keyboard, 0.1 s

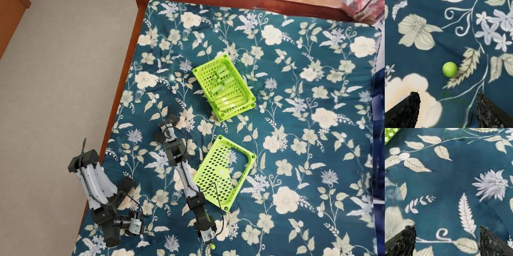R -224 1111 -150, 76 64 -12, -14 -1 -99, 55. L 85 1166 -218, 30 59 -75, -93 0 -38, 51. Camera 1265, 0 96 29, 100 0 0

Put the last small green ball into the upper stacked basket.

L> d1 f8 s4
